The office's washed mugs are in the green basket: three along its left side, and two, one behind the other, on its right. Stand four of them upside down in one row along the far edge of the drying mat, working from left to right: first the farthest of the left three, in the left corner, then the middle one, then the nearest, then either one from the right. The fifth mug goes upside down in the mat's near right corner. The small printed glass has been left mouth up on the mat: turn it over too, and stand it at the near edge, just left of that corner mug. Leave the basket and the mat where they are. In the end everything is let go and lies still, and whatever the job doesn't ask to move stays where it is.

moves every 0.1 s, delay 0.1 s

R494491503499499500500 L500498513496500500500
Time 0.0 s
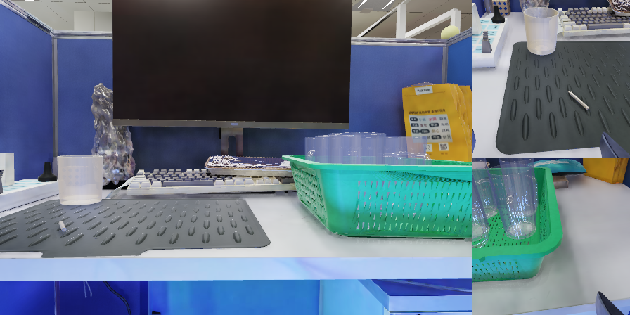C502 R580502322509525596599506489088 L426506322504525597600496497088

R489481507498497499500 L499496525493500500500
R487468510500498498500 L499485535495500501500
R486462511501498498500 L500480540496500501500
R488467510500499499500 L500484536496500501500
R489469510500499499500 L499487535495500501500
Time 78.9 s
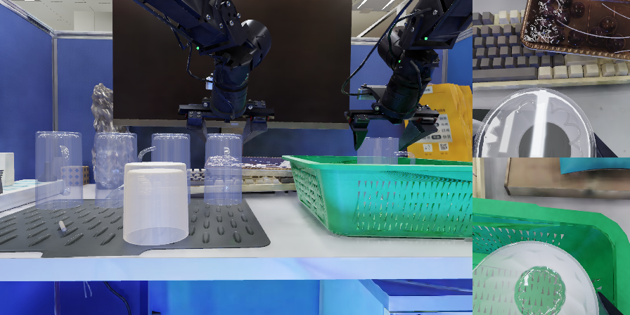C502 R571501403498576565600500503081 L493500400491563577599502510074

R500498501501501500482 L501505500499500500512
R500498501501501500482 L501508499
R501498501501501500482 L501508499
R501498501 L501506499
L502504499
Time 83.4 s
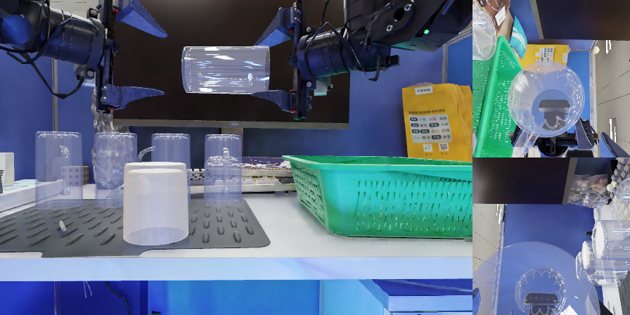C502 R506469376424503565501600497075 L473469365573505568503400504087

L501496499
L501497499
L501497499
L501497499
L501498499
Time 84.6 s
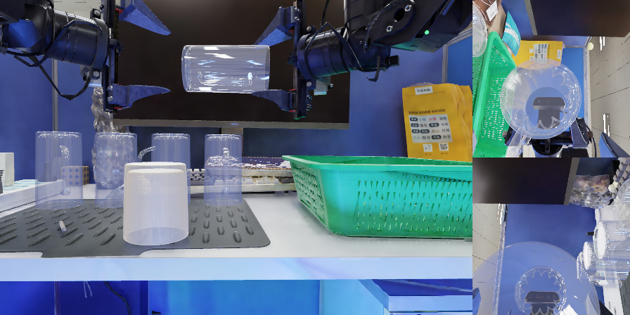C502 R506468375424502565500600497075 L475469366575502566501400503087

L522498524500500499500
L517498518
L511498512
L505497507501499500465
L502498503500500500465
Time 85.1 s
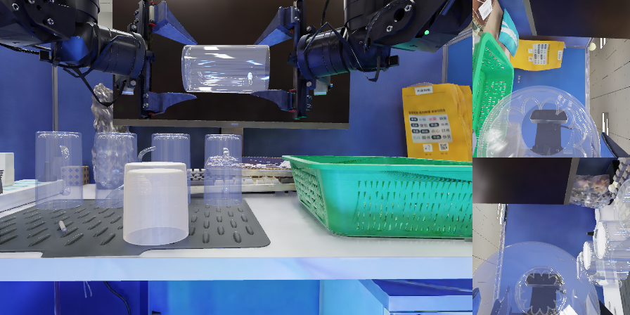C502 R506468375424502565501600497075 L483469374576502565500400503081

L500499501500500500479
L499499501500499500480
L499499501500499500480
L499499501500499500480
R500499500500500500514
R500499500500500500513
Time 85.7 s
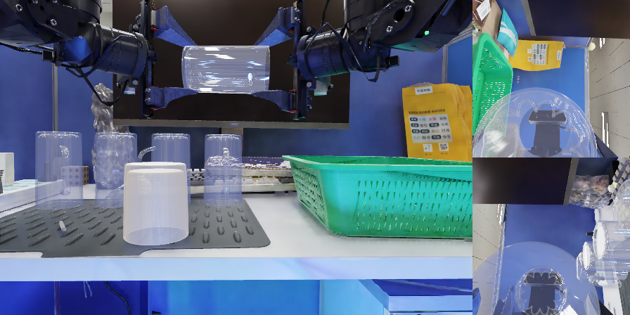C502 R506469376424502565501600497076 L483469375576502565500400503073

R500500500500500500510
L500497500
L501497500
L501498500
L500498500
R510501498 L500498500
R520501496 L501498500
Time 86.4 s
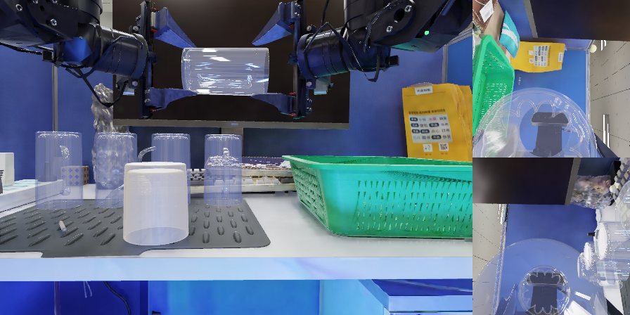C502 R506468375424502565500600498087 L483469375576503565500400504073

R531499492 L503497497501501504490
R535498490 L505496494502502508490
R527498491 L504498493501502509490
R526497491 L504498491502502511490
R530496488 L506498489502502514490
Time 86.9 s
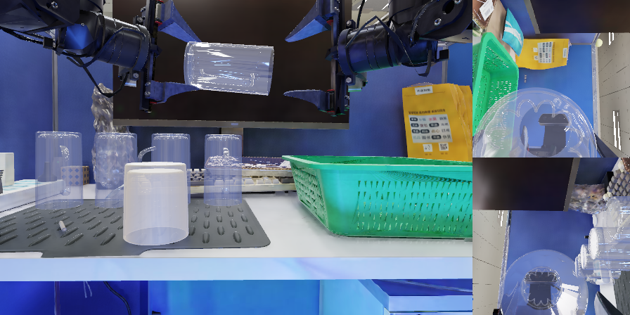C502 R520467372425502566500600498087 L485468373577507564508400502073

R531495489 L507498489502502514490
R531496488 L507499489502502515490
R532497487 L506502488502502517490
R529497489 L506501488502502516490
R526498489 L507504487502503518490
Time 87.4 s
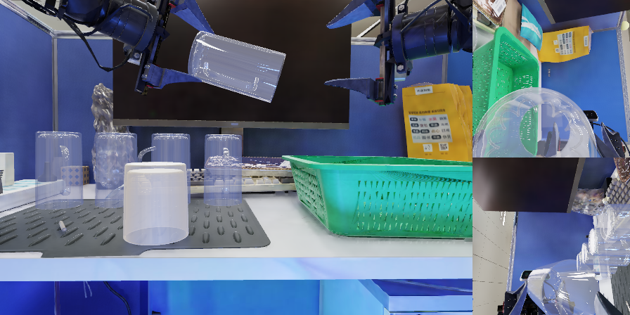C502 R535464367425501566500600499087 L489466368576522561530405497073

R526499489 L508507485502503521490
R517500493 L509510482502503523490
R505502496 L508511482503504523490
R500504498 L507515482503504523490
R500503499 L507518483503504523490
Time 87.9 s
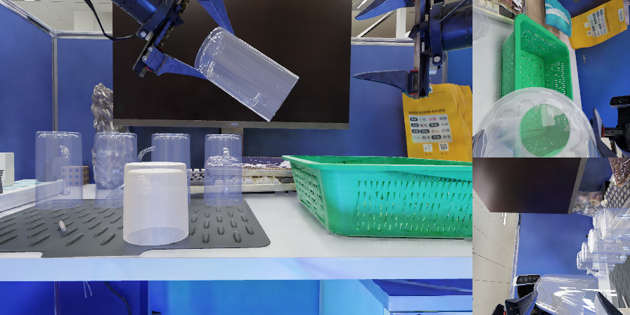C502 R544462365425501566500600499087 L494468361569542559558419490073

R500503499 L508522482503504523490
R500503499 L507526483503503523490
R500502499 L507531484503503524490
L506531485503503524490
L505530486503503524490
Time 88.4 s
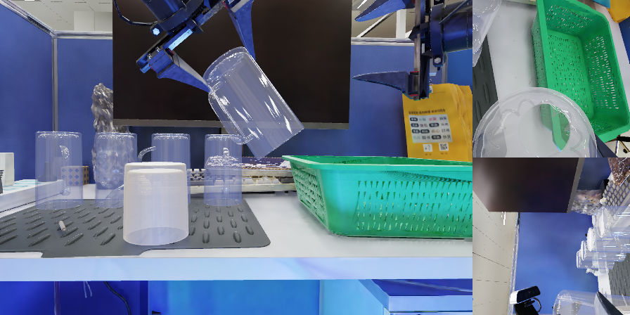C502 R543463364424501565500600498087 L499478353555560558581444482073

L503527488503503523490
L500518493501502516490
L497516496501502516490
L497517497502502517490
L497516496502502515490
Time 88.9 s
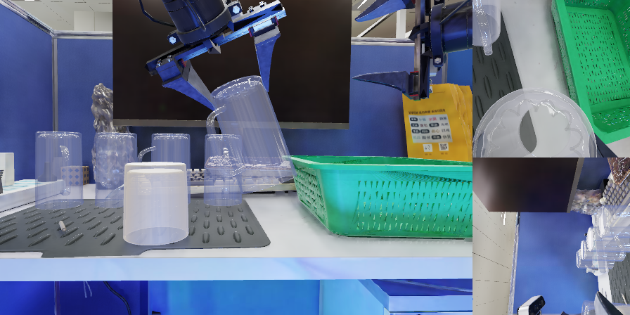C502 R543463364424501565500600498087 L501487349539571559592469476073

L496515497501502514490
L495512500501501514490
L495513499501502514490
L494512498501502513490
L494511498501501512490
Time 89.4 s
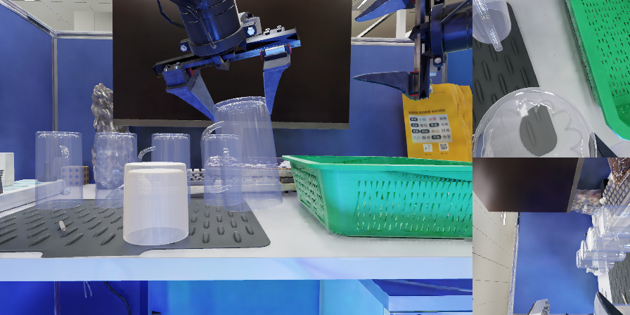C502 R543463364424501565500600498087 L502492348528575559595487471073

L494511499501501512490
L494511498501501512490
L494507498500500509490
L494504499500500506490
L495503499500500504490
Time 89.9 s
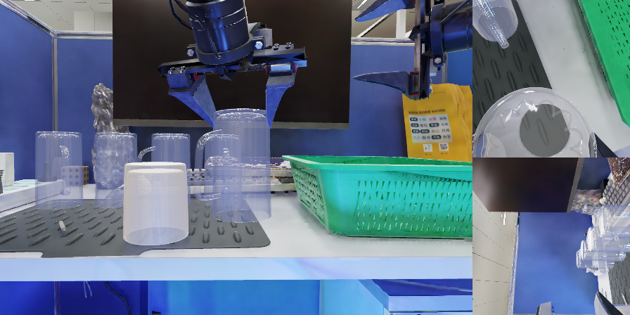C502 R543463364424501565500600498087 L501495348521577560595498469073

L495503499500500503490
L494503499500500503490
L495504499500499503490
L496502500
L497502499
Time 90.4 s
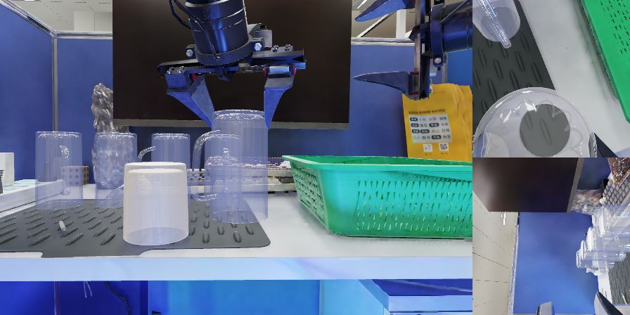C502 R543463364424501565500600498087 L501495348519577561595500470073

L498502499
hold
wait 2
L500503500
L500505500499501500490
L500507500
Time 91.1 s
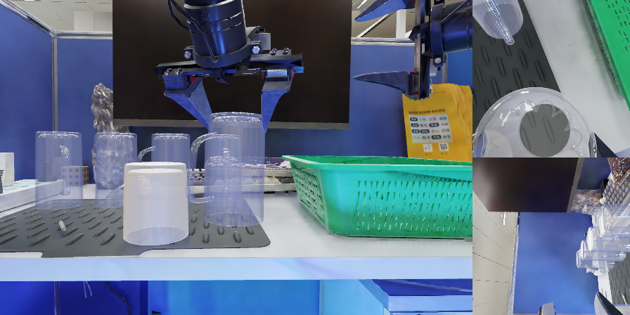C502 R543463364424501565500600498087 L500496347518578560595502470073

L501509501
L502508501
L503506501
L503504501
L503502501
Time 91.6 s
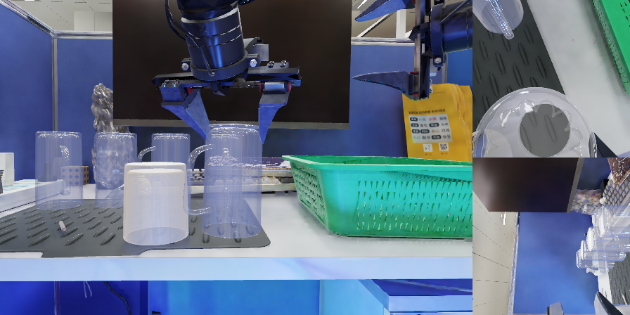C502 R543463364424501565500600498087 L499500347517578560595502470073

L503500501500501500516
L502501500499501500516
L502500500499501500512
L501502500
L501502499
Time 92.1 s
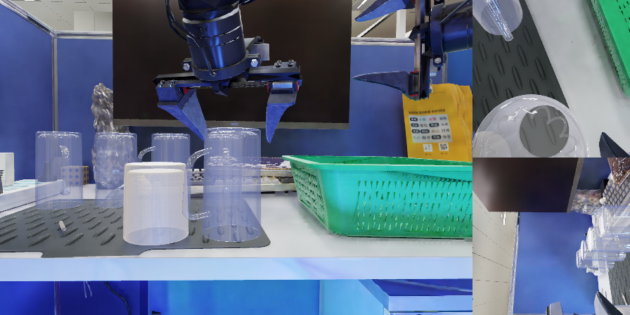C502 R543463364424501565500600498087 L500499348518578560595502470087

L501502499
hold
L499490496
L498478493
L496464486
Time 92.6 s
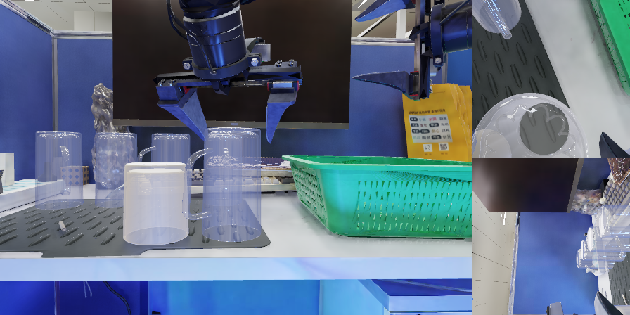C502 R543463364424501565500600498087 L500498347518579559595502469087

L494456482
L490454477
L488455474
L488462475
L489469479
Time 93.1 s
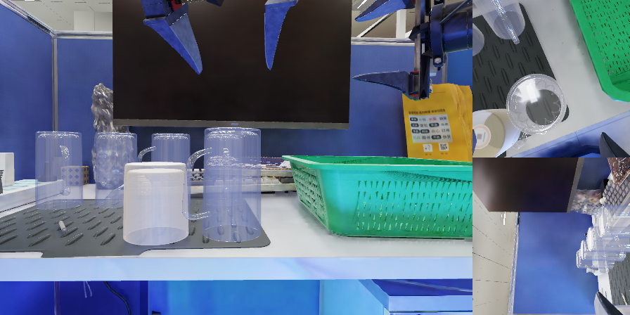C502 R543463364424501565500600498087 L498477338520578559594501467087

L492484488
L494494496
L496499500
L498499501
L498499501
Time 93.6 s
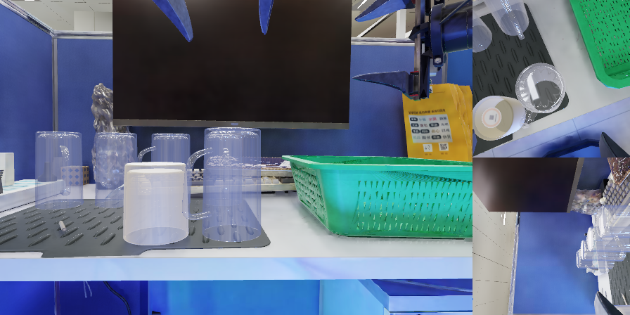C502 R543463364424501565500600498087 L496471333519579559595502467087

L498498501
L498499501
hold
hold
hold
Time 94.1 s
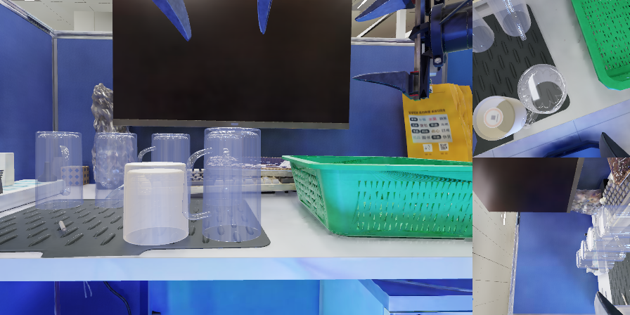C502 R543463364424501565500600498087 L496471334518578560595502469087

hold
hold
hold
hold
hold
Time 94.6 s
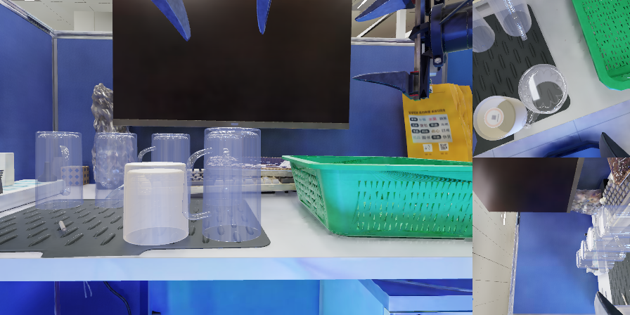C502 R543463364424501565500600498087 L495471334518578560595502469087

hold
hold
hold
hold
hold
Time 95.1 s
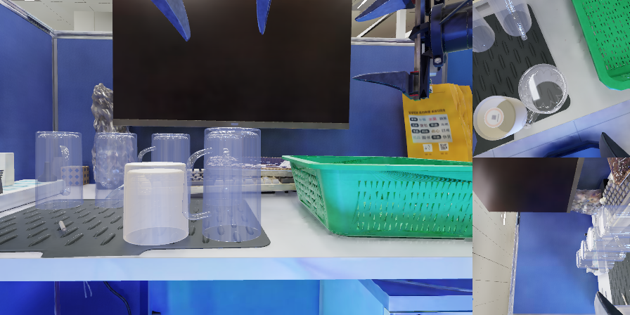C502 R543463364424501565500600498087 L495471334518578560595502469087

done
